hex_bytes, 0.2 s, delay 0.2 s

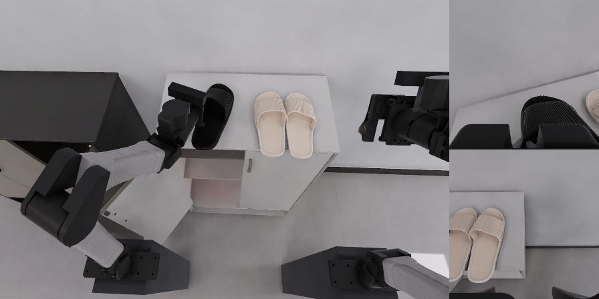R 354 525 318, 3 68 74, 100 0 -4, 73. L -85 641 491, 30 19 94, 94 10 -32, 4. Camera 736, -1 89 46, 100 1 0

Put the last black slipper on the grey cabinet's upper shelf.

8008008008008008000008038018007FA7FD804FFF
